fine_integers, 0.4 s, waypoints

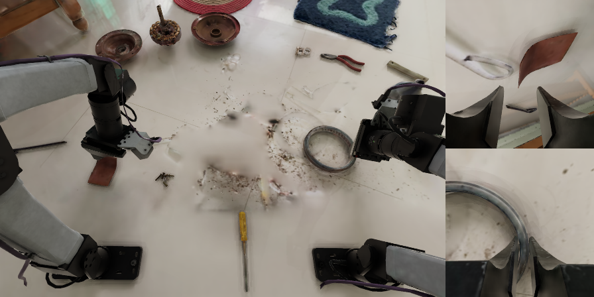R 294 -372 21, 55 -12 -83, -20 -98 1, 13. L 275 348 42, -33 24 -91, -91 17 38, 42. Camera 54 8 551, 41 1 -91, 1 -100 0
29393,-37230,2111,29275,-2989,8934,1288,27484,34810,4232,18505,-23150,-6077,4152

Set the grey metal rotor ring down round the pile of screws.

31415,-33134,10621,29403,-1597,10471,0,24594,39196,10620,17739,-22492,-6941,4234
